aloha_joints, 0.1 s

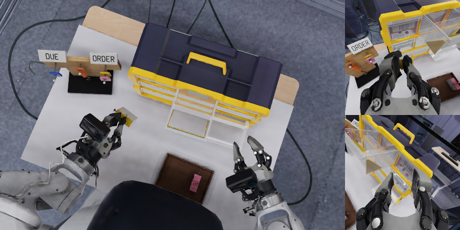R joints -69 -14 23 -120 -63 23 -22, 357 -146 312, 74 67 -7, 63 -65 42, 38. L joints 100 -26 -38 -132 48 46 16, 302 178 286, 92 -26 -29, -27 -96 0, 3. Camera 204 -8 1376, 14 5 -99, 36 -93 0
[1.753, -0.462, -0.663, -2.306, 0.840, 0.799, 0.286, 0.02, -1.203, -0.248, 0.398, -2.099, -1.108, 0.399, -0.379, 0.31]

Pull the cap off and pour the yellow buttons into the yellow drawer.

[1.777, -0.522, -0.713, -2.336, 0.962, 0.779, 0.233, 0.00, -1.182, -0.217, 0.399, -2.094, -1.172, 0.345, -0.428, 0.32]
